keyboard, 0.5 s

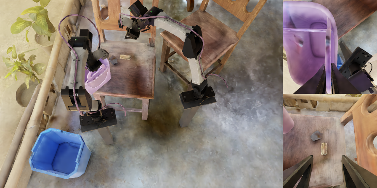R -81 915 856, -58 79 22, 14 -17 98, 49. L -245 919 613, 6 99 14, 72 5 -69, 7. Camera 1166, 0 89 45, 100 0 0

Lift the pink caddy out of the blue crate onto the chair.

R> d2 r17 s1 i1 j2 L> d59 r5 w5 k1 e14 x7
